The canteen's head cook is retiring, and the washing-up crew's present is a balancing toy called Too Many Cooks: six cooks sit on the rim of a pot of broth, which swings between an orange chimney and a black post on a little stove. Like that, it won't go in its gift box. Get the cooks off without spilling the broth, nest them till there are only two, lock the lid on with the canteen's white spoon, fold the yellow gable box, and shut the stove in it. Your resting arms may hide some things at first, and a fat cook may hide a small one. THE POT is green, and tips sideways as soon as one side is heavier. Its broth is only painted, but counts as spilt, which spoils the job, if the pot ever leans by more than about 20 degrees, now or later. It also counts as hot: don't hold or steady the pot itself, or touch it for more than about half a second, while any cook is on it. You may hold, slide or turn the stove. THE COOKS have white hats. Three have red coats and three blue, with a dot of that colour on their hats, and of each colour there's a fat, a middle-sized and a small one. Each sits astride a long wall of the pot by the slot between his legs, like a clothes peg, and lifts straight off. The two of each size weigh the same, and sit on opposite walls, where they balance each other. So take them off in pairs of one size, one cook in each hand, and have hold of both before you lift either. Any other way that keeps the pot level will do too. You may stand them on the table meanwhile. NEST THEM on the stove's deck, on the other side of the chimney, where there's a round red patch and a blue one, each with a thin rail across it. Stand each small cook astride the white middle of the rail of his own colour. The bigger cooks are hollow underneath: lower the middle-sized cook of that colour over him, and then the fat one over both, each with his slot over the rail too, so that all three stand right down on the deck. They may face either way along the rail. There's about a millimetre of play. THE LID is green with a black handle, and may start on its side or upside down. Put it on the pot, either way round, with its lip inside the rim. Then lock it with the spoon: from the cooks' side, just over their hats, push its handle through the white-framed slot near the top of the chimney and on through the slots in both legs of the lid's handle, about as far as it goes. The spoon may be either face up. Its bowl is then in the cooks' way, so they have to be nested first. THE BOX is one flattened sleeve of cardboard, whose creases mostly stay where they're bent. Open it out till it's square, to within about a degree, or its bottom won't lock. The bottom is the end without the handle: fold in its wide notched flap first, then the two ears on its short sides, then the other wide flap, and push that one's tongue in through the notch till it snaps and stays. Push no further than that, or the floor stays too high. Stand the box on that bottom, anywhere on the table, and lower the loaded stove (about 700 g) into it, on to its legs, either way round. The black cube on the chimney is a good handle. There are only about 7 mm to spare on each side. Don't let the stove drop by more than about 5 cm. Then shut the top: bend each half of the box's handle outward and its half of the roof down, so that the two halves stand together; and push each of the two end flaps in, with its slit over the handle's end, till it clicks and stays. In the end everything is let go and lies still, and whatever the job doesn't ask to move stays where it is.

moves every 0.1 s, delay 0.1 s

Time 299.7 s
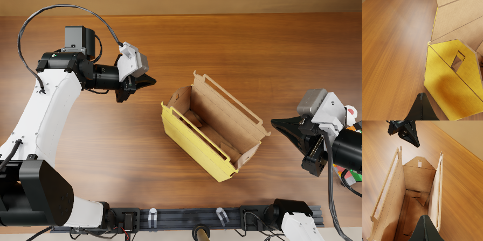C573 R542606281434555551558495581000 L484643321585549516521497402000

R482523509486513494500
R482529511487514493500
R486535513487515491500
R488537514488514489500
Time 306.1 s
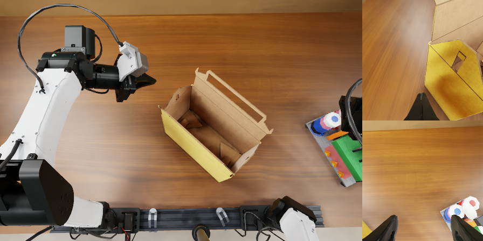C573 R590614296504567575600500494050 L484643321585549517521497402000

R523499501508480498500
R525499503510479497500
R526498504511478495500
R527500506511479494500
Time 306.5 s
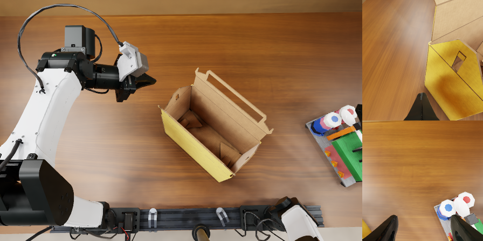C573 R602621295493568573600507504050 L484643321585549517521497402000

R529503507512480493500
R522500506511484492500
R519505505510486494500
R517511503509488496500
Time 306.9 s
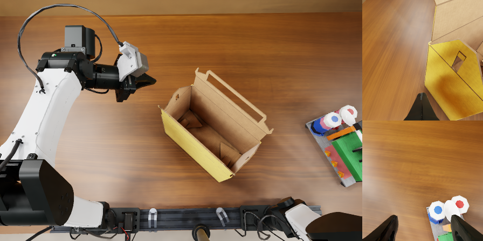C573 R612628296481566573598506520050 L484643321585549517521497402000

R520520501508489499500
R515517501507491499500
R515520500507491499500
R517522500508491499500
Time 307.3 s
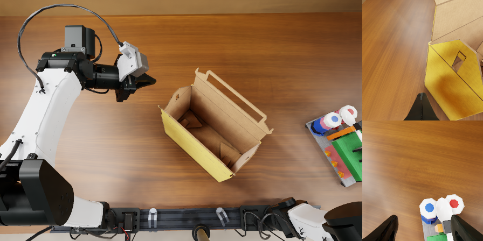C573 R617636295475564572596507527050 L484643321585549517521497402000

R519526499508491499500
R515520500507492499500
R512514500508493498500
R510511500509494498500
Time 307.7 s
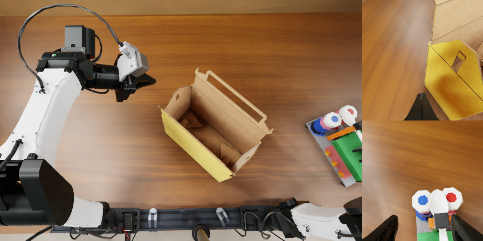C573 R622644294469563571594508534050 L484643321585549517521497402000

R510511499508496499500
R509511499507496500500
R508507500507497499500
R508506501507498499500
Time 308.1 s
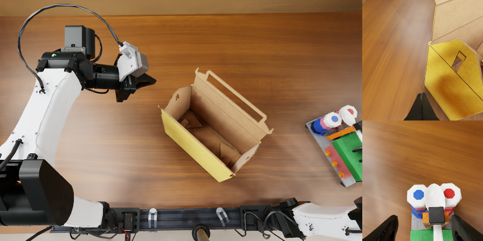C573 R624649293466561571592507538050 L484643321585549517521497402000

R507504501507498499500
R507504501507499500500
R508505500507499500500
R507504500506499500500
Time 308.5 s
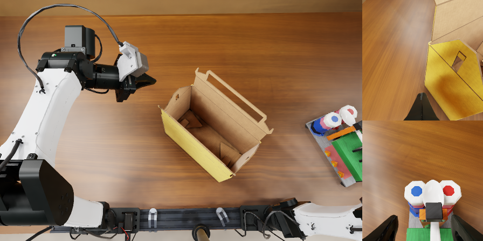C573 R625652293464560572591506541050 L484643321585549517521497402000

R506502501506499500500
R505499502506500500500
R505497502506500500500
R504497502505501500500
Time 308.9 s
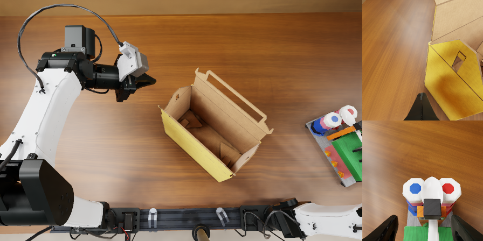C573 R626654293463559572591505542050 L484643321585549517521497402000

R504497502505501500500
R504496501505501501500
R503497501504501501500
R502498501503500500500
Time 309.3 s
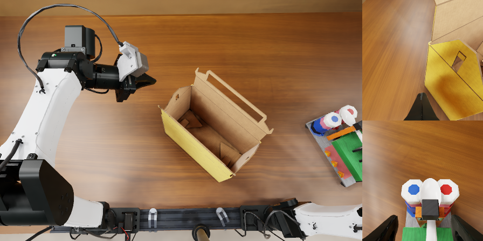C573 R627653293464557574591505541050 L484643321585549517521497402000

R501498501
hold
hold
hold
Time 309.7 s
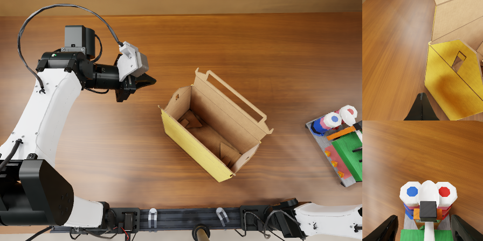C573 R627653293464556575591504542050 L484643321585549517521497402000

hold
R500502504
R499504509
R498507512
R495510513498500503500
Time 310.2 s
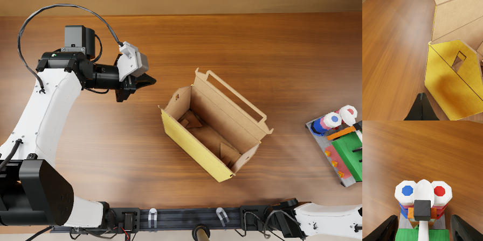C573 R629654294466556576591500541050 L484643321585549517521497402000

R492509512498499504500
R491508510498499504500
R491508509499500503500
R491507508499500503500
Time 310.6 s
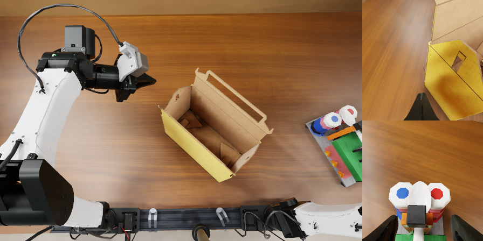C573 R629656297466556575591499541050 L484643321585549517521497402000

R490506508499500504500
R491505508499500503500
R491505509499500503500
R491504507499500503500
